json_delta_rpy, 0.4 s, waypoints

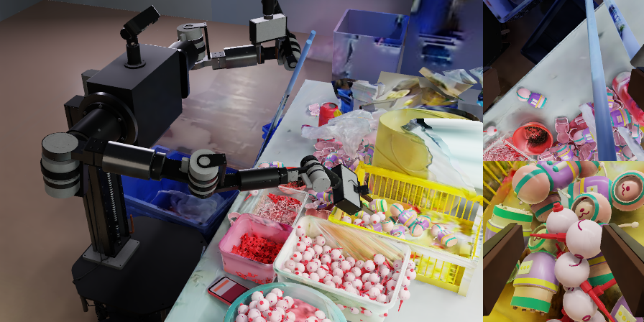R 821 3 126, 63 40 -67, 29 -92 -27, 44. L 306 495 360, 2 1 -100, 66 75 2, 74. Camera 921 -1469 1271, -29 77 -56, 94 35 0

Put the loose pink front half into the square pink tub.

{"right": {"position": {"x": -47.0, "y": 9.4, "z": 51.2}, "rotation": {"roll": 7.6, "pitch": 7.0, "yaw": -0.9}, "grip": 0.59}}
